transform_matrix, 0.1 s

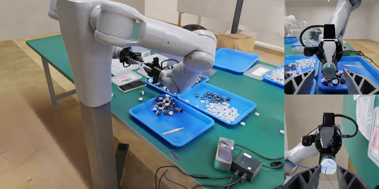R 335 67 160, 0 100 0, 0 0 -100, 18. L 335 104 160, 0 -100 -1, -100 0 0, 37. Camera -391 -798 651, 55 66 -51, 77 -63 0
right matrix: 1.000 0.002 0.002 0.335 -0.002 -0.004 1.000 0.067 0.002 -1.000 -0.004 0.160; gripper: 0.018
left matrix: 0.000 -1.000 -0.004 0.335 -0.005 0.004 -1.000 0.104 1.000 0.000 -0.005 0.160; gripper: 0.037

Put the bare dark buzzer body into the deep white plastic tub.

right gripper: 0.000
left matrix: 0.002 -1.000 0.003 0.335 0.002 -0.003 -1.000 0.101 1.000 0.002 0.002 0.161; gripper: 0.038
